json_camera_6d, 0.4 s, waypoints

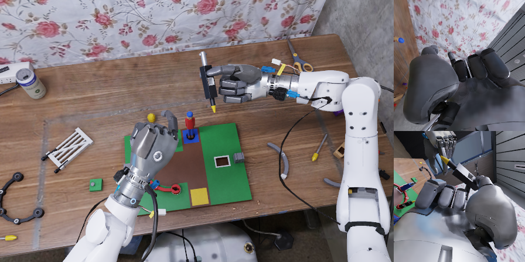R 22 -130 710, -81 22 -54, 55 -5 -84, 16, tips -65 -152 223, -62 -177 225, -24 -140 128, -9 -151 127, 10 -155 115. L -91 -25 776, -22 -62 75, 34 -77 -54, 30, tips -67 153 208, -66 191 208, -31 151 116, -11 156 108, 6 158 101. Camera 1037, 0 -45 -89
{"right": {"position": [0.022, -0.130, 0.710], "rotation": [0.208, 0.975, 0.079, 0.546, -0.049, -0.836], "gripper": 0.016, "thumb": [-0.065, -0.152, 0.223], "index": [-0.062, -0.177, 0.225], "middle": [-0.024, -0.140, 0.128], "ring": [-0.009, -0.151, 0.127], "little": [0.010, -0.155, 0.115]}, "left": {"position": [-0.091, -0.025, 0.776], "rotation": [-0.913, -0.135, -0.386, 0.341, -0.771, -0.538], "gripper": 0.030, "thumb": [-0.067, 0.153, 0.208], "index": [-0.066, 0.191, 0.208], "middle": [-0.031, 0.151, 0.116], "ring": [-0.011, 0.156, 0.108], "little": [0.006, 0.158, 0.101]}}

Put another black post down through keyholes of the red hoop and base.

{"right": {"position": [-0.053, -0.162, 0.757], "rotation": [-0.030, 0.964, -0.266, 0.793, -0.139, -0.593], "gripper": 0.000, "thumb": [-0.065, -0.152, 0.223], "index": [-0.062, -0.177, 0.225], "middle": [-0.024, -0.140, 0.128], "ring": [-0.009, -0.151, 0.127], "little": [0.010, -0.155, 0.115]}, "left": {"position": [-0.077, -0.043, 0.775], "rotation": [-0.675, -0.172, -0.717, 0.712, -0.404, -0.574], "gripper": 0.032, "thumb": [-0.067, 0.153, 0.208], "index": [-0.066, 0.190, 0.208], "middle": [-0.031, 0.151, 0.116], "ring": [-0.011, 0.156, 0.108], "little": [0.006, 0.158, 0.101]}}
